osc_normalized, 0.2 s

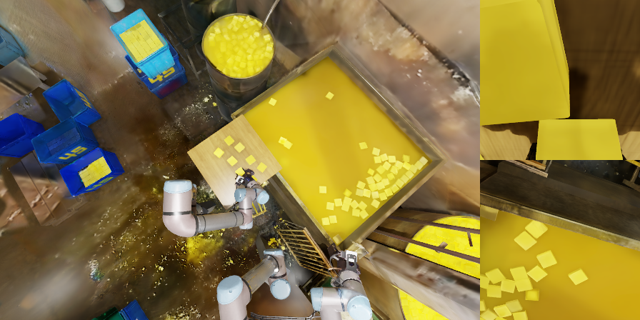R 375 -409 1071, 49 0 -87, 2 100 1, 88. L 434 238 741, 22 68 -70, -95 31 1, 50. Camera 323 160 2077, 13 9 -99, 57 -82 0

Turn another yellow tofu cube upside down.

[0.000, 0.000, 0.000, 0.000, 0.000, 0.000, -1.00, -0.001, 0.002, 0.040, -0.229, 0.073, -0.001, -0.13]
